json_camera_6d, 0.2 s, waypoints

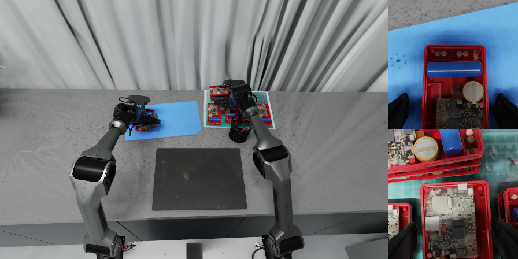R 170 -105 1022, 0 10 100, 100 4 -1, 71. L -222 -43 994, 3 1 100, 99 12 -4, 84. Camera 821, 2 -56 -83
{"right": {"position": [0.170, -0.105, 1.022], "rotation": [0.040, -0.995, 0.096, 0.999, 0.039, -0.006], "gripper": 0.071}, "left": {"position": [-0.222, -0.043, 0.994], "rotation": [0.123, -0.992, 0.010, 0.992, 0.122, -0.036], "gripper": 0.084}}

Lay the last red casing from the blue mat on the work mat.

{"right": {"position": [0.166, -0.132, 0.966], "rotation": [0.049, -0.998, -0.036, 0.997, 0.047, 0.058], "gripper": 0.071}, "left": {"position": [-0.222, -0.043, 0.994], "rotation": [0.122, -0.992, 0.012, 0.992, 0.121, -0.037], "gripper": 0.084}}
